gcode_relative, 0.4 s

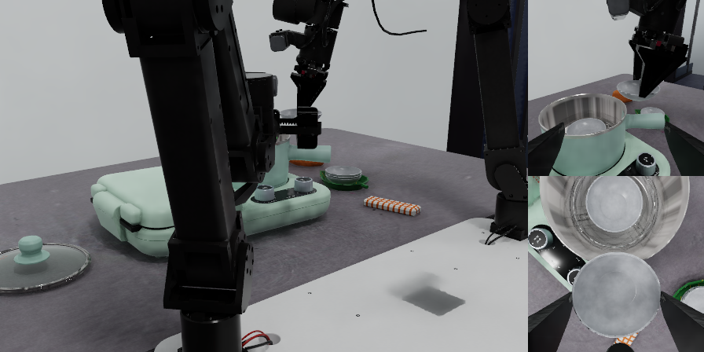R 319 -118 195, 17 13 -98, 69 -73 2, 78. L 247 27 199, 69 -73 1, -73 -69 0, 87. Camera -440 593 361, 75 -61 -27, -63 -78 0

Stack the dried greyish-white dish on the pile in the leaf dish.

T1 G91 G1 X8.5 Y-44.7 Z-6.5 A0.0 B0.1 C0.0 S65.3
T2 G91 G1 X-0.8 Y0.3 Z0.2 A0.0 B0.0 C0.0 S87.8
